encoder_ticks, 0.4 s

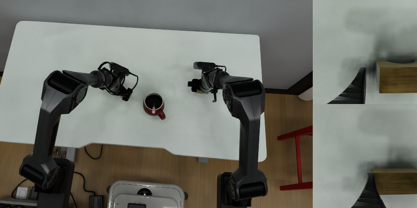R joints 10 143 -75 -14 19 25, 413 -219 20, 18 0 -98, -1 -100 -1, 57. L joints -23 139 -72 10 19 -11, 372 144 24, 16 -7 -98, -38 -92 0, 86. Camera -26 -32 1151, 30 1 -95, 7 -100 1
2167,3670,1195,1892,2262,2332,57,1784,3635,1232,2160,2261,1924,86

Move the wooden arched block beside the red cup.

2166,3672,1195,1893,2267,2336,16,1785,3635,1232,2161,2260,1923,30
